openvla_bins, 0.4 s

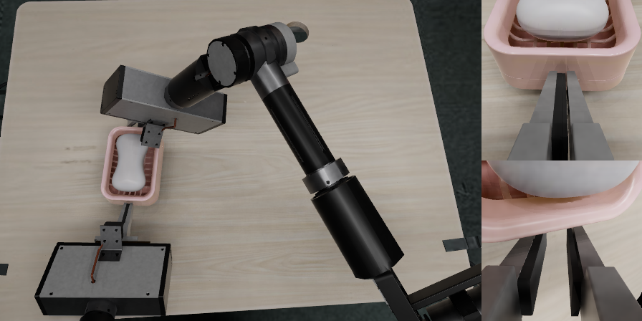R -171 -63 662, -54 14 83, -84 -16 -52, 10. L -175 79 620, -3 -63 78, 100 2 5, 0. Camera 679, 5 -30 -95

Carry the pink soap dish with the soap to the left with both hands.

109 130 130 129 126 119 34 114 130 131 129 125 120 0
